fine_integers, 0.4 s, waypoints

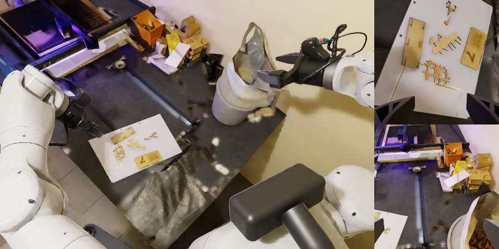R 361 -309 462, 78 23 -58, 27 -96 -1, 89. L 505 168 151, -19 -46 -87, -86 -34 37, 57. Camera 68 182 940, 38 -35 -86, -43 -89 17
36149,-30873,46198,-26585,-3681,-13614,8917,50495,16831,15123,22192,-13977,1136,5660

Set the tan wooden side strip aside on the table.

36149,-30873,46198,-26585,-3680,-13614,8917,53220,7825,4595,23871,-18664,1586,5578
